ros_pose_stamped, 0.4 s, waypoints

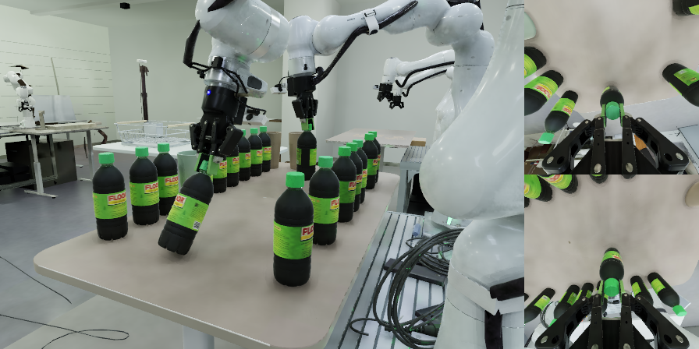R 478 -185 215, -12 2 -99, -18 -98 0, 31. L 509 364 168, 7 30 -95, -97 24 0, 28. Camera 98 962 315, 42 -88 -22, -90 -43 1
right_pose: {position: {x: 0.4783, y: -0.1855, z: 0.2145}, orientation: {x: -0.994, y: 0.088, z: 0.063, w: 0.004}}
right_gripper: {position: 0.0312}
left_pose: {position: {x: 0.5085, y: 0.3640, z: 0.1683}, orientation: {x: -0.609, y: 0.778, z: 0.095, w: 0.121}}
left_gripper: {position: 0.0284}

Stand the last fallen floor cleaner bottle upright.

right_pose: {position: {x: 0.4782, y: -0.1849, z: 0.2232}, orientation: {x: -0.988, y: 0.140, z: 0.064, w: 0.007}}
right_gripper: {position: 0.0000}
left_pose: {position: {x: 0.5144, y: 0.3751, z: 0.1955}, orientation: {x: -0.651, y: 0.732, z: 0.131, w: 0.149}}
left_gripper: {position: 0.0001}
